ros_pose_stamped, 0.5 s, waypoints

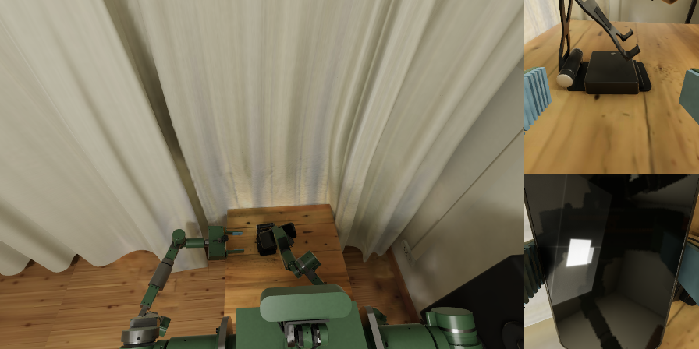R 495 4 145, 79 16 -59, -55 -22 -80, 80. L 513 180 72, 10 -96 -26, -99 -10 0, 86. Camera -87 66 1293, 64 -1 -77, -4 -100 -3
right_pose: {position: {x: 0.4948, y: 0.0043, z: 0.1452}, orientation: {x: -0.719, y: 0.526, z: -0.304, w: 0.337}}
right_gripper: {position: 0.0805}
left_pose: {position: {x: 0.5129, y: 0.1795, z: 0.0716}, orientation: {x: 0.589, y: -0.531, z: 0.450, w: 0.410}}
left_gripper: {position: 0.0858}

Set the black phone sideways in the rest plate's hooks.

right_pose: {position: {x: 0.5121, y: 0.0519, z: 0.1274}, orientation: {x: -0.648, y: 0.569, z: -0.338, w: 0.376}}
right_gripper: {position: 0.0400}
left_gripper: {position: 0.0860}
